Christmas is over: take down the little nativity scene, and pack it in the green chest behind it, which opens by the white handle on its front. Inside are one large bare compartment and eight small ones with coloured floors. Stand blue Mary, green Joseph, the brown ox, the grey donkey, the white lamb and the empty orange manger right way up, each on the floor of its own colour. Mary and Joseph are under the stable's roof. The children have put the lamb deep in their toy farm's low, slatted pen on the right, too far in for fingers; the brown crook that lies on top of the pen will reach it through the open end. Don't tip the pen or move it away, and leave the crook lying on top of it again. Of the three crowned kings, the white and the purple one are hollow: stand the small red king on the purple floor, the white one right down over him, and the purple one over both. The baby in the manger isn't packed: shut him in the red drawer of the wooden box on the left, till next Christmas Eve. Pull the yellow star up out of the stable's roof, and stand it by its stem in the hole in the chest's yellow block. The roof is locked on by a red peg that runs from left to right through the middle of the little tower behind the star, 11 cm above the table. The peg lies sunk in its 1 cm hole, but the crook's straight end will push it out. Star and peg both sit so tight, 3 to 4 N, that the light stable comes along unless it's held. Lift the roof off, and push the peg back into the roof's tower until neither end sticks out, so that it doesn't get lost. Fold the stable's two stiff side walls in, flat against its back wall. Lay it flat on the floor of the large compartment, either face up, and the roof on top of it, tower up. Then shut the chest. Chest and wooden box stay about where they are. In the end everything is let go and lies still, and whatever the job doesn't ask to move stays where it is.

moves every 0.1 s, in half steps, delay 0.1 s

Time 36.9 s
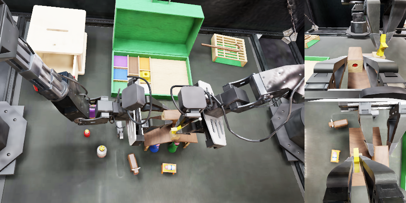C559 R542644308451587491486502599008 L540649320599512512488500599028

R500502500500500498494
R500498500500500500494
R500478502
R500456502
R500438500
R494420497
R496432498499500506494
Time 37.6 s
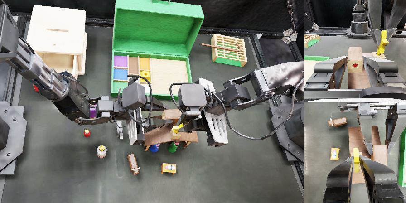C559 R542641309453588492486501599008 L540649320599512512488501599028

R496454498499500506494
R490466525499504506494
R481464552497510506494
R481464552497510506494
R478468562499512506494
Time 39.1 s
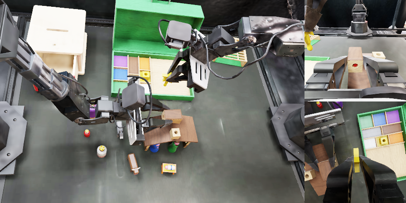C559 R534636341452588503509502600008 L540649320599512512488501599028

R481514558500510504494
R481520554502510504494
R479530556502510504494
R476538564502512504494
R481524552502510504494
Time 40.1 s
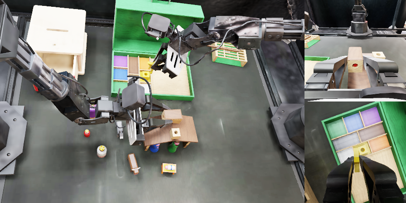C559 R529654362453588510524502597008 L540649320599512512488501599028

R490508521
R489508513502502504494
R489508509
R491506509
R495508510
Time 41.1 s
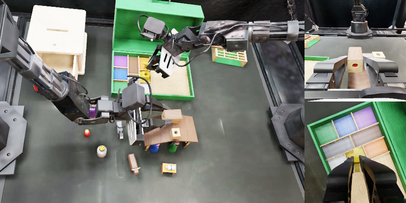C559 R527661367452587512528502596008 L540649320599512512488501599028

R500496502
R500496502
R500496502
R500496502
R500496502
hold
R500496500
hold
hold
R498496500
R500494500
hold
R498496502
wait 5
R500496500499502494494
R500496500497502490494
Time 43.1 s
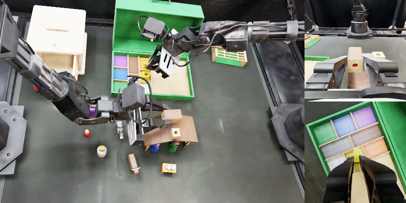C559 R527661367452587512527502596008 L540649320599512512488501599028

R498498500497502494494
R496504498
R496508500
R498508500
R498508500
R498508500
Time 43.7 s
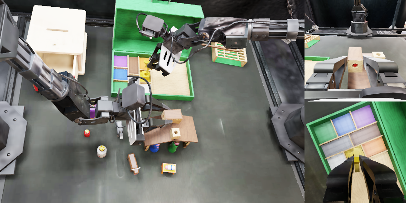C559 R527660368455588511528502596008 L540649320599512512488501599028

R498506500
hold
hold
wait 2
R498506500
R498512500500500498494
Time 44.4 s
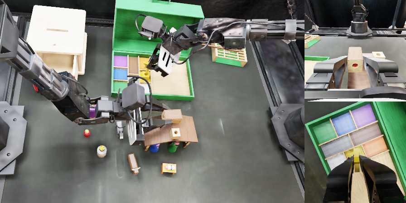C559 R527661368455589511528502596008 L540649320599512512488501599028

R500516500
R500516500
R500510500
R502514498500500498494
R502516498
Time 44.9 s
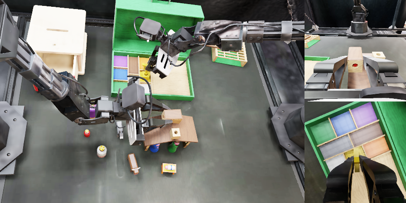C559 R527663368456589511529503596008 L540649320599512512488501599028

R502516498
R502516500500500496494
R500518500
R500512498
R500504498
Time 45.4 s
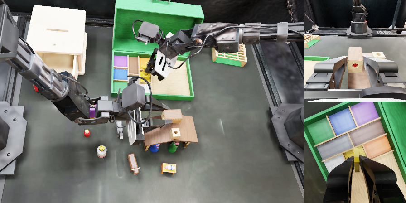C559 R527666368457590511530503595008 L540649320599512512488501599028

hold
hold
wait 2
R502502500500498500518
R500502498500498500518
R502502500500498500513
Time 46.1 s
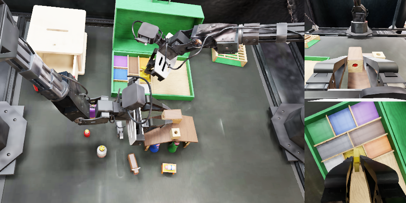C559 R526667368457590511529502596011 L540649320599512512488501599028

hold
hold
hold
hold
R513480495
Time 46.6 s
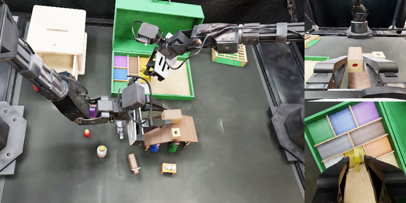C559 R526667368457590511529502596024 L540649320599512512488501599028

R521458494
R525436492
R527424492
R519446494
R508470497
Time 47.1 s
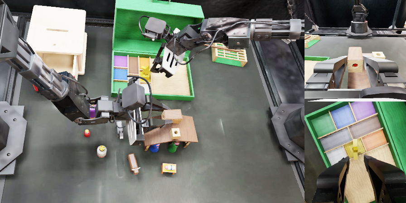C559 R531659366458590510529502596024 L540649320599512512488501599028

R532474503502498496500
R557468509503496492500
R547468512503498494500
R553470517503498494500
R565472514503494490500
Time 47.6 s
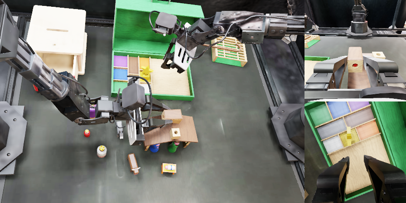C559 R538655367461592510527501596024 L540649320599512512488501599028

R577466517503494490500
R553474513501496494500
R553480511501496494500
R565482510501494492500
R579480515499494490500
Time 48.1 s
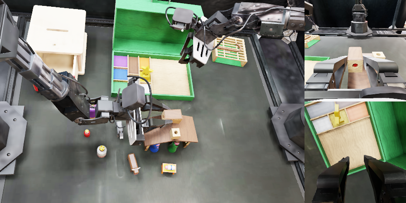C559 R552651371467594510522497597024 L540649320599512512488501599028

R555482513499496494500
R557490511499496492500
R567496510499494490500
R579496513497492490500
R555496513497496494500
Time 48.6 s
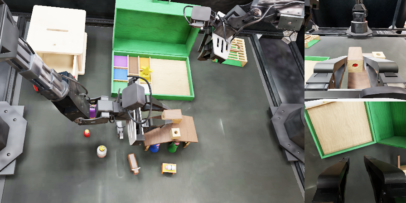C559 R566649374473596508516496599024 L540649320599512512488501599028

R557502511497496494500
R565510510497494494500
R579510515497494492500
R555508511497498494500
R555512509495496493500
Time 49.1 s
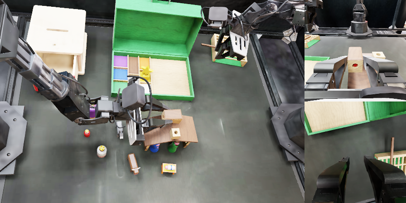C559 R580650378478597505512497599024 L540649320599512512488501599028

R562518508493492493500
R579522515493494493500
R555516511494498495500
R542518520494498495500
R533522531494494495500
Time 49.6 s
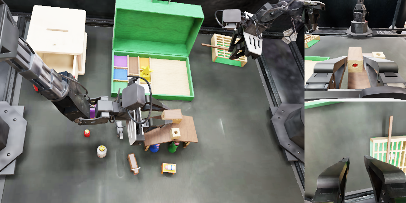C559 R593652381481598502507500600024 L540649320599512512488501599028

R519522550494496495500
R498520560
R478512562
R474512564
R480508542
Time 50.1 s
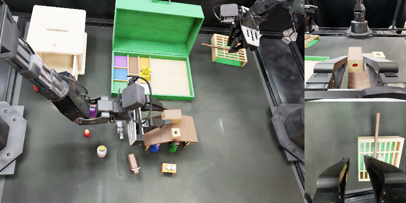C559 R594656392483599499504502600024 L540649320599512512488501599028

R482508539
R480506538
R482506539
R487504527
R490512517
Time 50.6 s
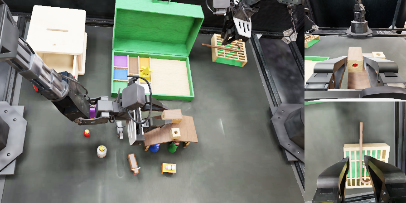C559 R591658400483599499504502600024 L540649320599512512488501599028

R491518509
R491518509
R491516507
R491516507
R491514507
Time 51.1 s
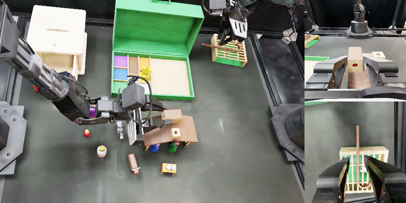C559 R590661402484599499504502600024 L540649320599512512488501599028

R491516507
R491510505
R494504503
R496500504
R496500504
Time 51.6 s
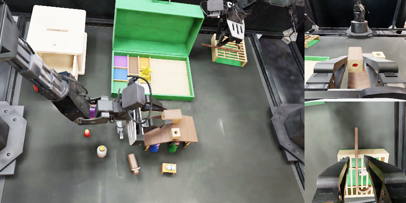C559 R590663403483599499504502600024 L540649320599512512488501599028

R496500502
hold
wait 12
R505506494498500500500
R509514487496502498500
R505524492
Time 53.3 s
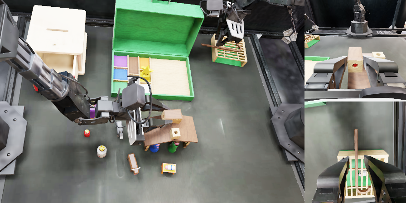C559 R589663403483599498504503600024 L540649320599512512488501599028

R500528496500500498500
R500524498
R500524496
R501522494
R501524494
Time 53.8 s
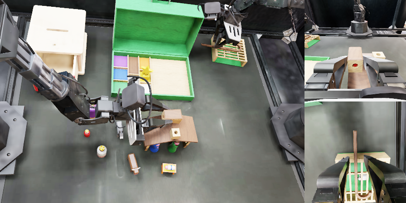C559 R589667403483599499505502600024 L540649320599512512488501599028

R501524492
R501518490
R501512488
R501510488
R501508490
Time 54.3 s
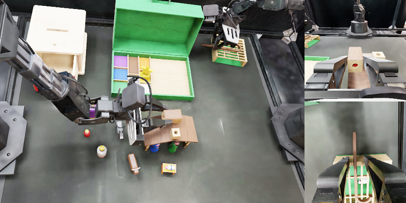C559 R589670404483599499505502600024 L540649320599512512488501599028

R501506490
R501504494
R496498502500500500500
hold
R498498504
R498498502
R498496504
R498498504
R498498504
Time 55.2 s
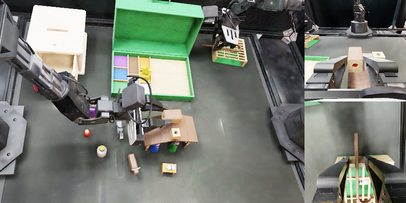C559 R588670403484599498505503600024 L540649320599512512488501599028

hold
R498496504
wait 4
R500498500500500502476
R500498500500500502476
R502500500500500500489
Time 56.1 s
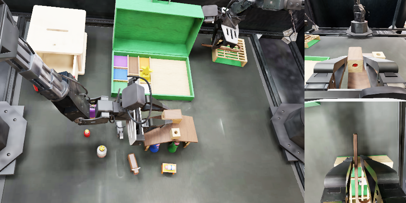C559 R588670403483599498505502600008 L540649320599512512488501599028

hold
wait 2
R500472496
R503444494
R511442473
R519454452
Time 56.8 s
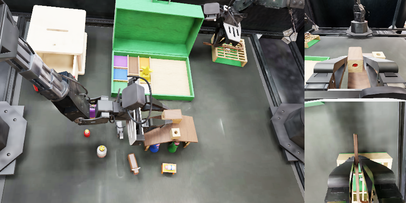C559 R589666402484599498505503600005 L540649320599512512488501599028

R525474430
R527486420
R528490418
R527490420
R510492417
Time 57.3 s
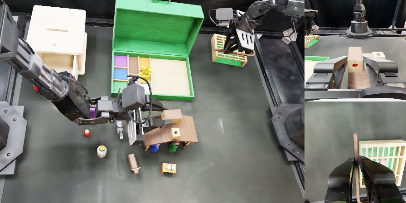C559 R594659388483599499505502600005 L540649320599512512488501599028

R494492415500496498496
R487496426498492498496
R478496430498490498496
R474498429498494498496
R469498421498492496496
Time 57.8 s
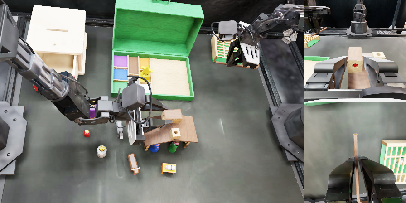C559 R592657374483598498503502600005 L540649320599512512488501599028

R479500444498492496496
R479500444498492498496
R475496439498494498496
R467496425500492496496
R477498446500494498496
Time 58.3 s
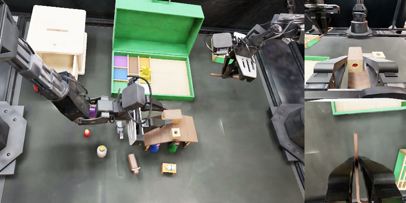C559 R585656359484599497498503600005 L540649320599512512488501599028

R473494449500492500496
R469492445
R460490428500492498496
R471494445500492498496
R473498449500492498496
